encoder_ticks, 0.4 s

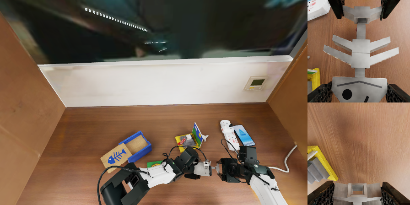R joints -14 61 36 -44 -21 82, 228 -242 100, 40 27 -88, -91 8 -40, 45. L joints -55 102 55 4 13 45, 239 -146 93, 24 -71 -66, -91 8 -41, 51. Camera -49 68 882, 69 2 -72, 0 -100 -3
1889,2737,2453,1547,1813,2976,45,1421,3211,2672,2098,2195,2558,51

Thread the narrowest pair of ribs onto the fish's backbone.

1897,2734,2453,1547,1813,2983,34,1421,3211,2672,2097,2195,2558,41
